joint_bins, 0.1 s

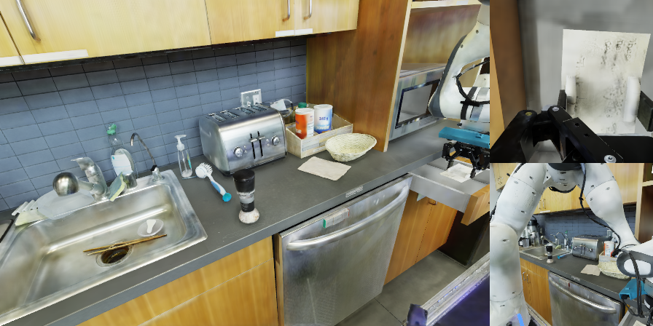R joints -25 30 -26 -130 30 154 17, 313 -416 -49, 0 2 -100, 100 -4 0, 67. Camera -13 612 450, 81 -38 -44, -47 -88 -10

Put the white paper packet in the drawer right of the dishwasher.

126 132 131 130 130 130 126 79
